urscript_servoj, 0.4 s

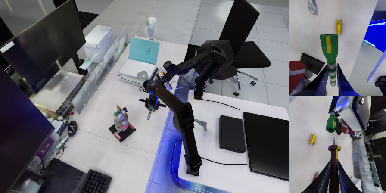R joints 11 73 33 9 -36 -84, 324 -144 121, 55 70 -46, 61 4 79, 17. L joints -44 118 108 -76 -8 46, 314 32 113, 9 3 -100, -100 0 -9, 18. Camera 201 627 1023, 16 -60 -79, -97 -26 0
servoj([0.1951, 1.2744, 0.5690, 0.1620, -0.6310, -1.4651]) # right
rq_move(204) # right
servoj([-0.7673, 2.0524, 1.8809, -1.3185, -0.1361, 0.8107]) # left
rq_move(203) # left

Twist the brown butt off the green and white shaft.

servoj([0.1912, 1.2778, 0.5666, 0.1651, -0.6051, -1.4591]) # right
rq_move(255) # right
servoj([-0.7643, 2.0427, 1.8731, -1.3174, -0.1544, 0.8149]) # left
rq_move(255) # left
